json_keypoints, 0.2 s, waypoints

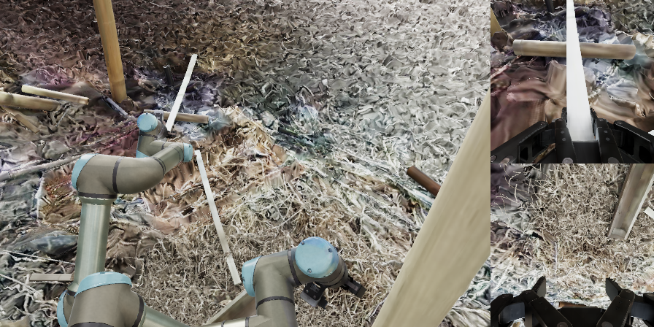R 373 -259 413, 50 -1 -86, 0 100 -1, 88. L 663 811 110, 52 38 -76, 59 -81 0, 33. Camera -211 -458 1352, 54 48 -69, 66 -75 0
{"right": {"points": [312.5, -258.6, 516.4, 373.4, -313.3, 413.4, 372.9, -205.7, 412.2]}, "left": {"points": [600.4, 765.4, 201.2, 679.0, 789.9, 109.9, 647.6, 832.7, 109.8]}}

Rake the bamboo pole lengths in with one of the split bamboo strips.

{"left": {"points": [554.0, 728.6, 226.1, 617.1, 762.1, 129.2, 605.1, 778.5, 129.1]}}
